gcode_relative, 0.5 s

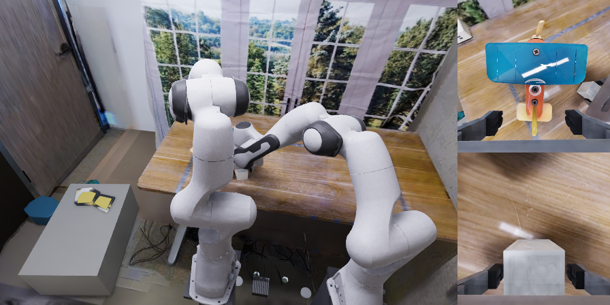R 467 225 39, -1 -2 -100, 35 -94 2, 78. L 565 439 214, 15 -8 -99, -49 -87 0, 78. Camera -477 111 1025, 73 14 -67, 19 -98 0

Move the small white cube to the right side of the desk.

T1 G91 G1 X0.4 Y-0.3 Z-0.5 A0.2 B0.1 C-0.2 S62.2
T2 G91 G1 X-1.0 Y0.0 Z-0.5
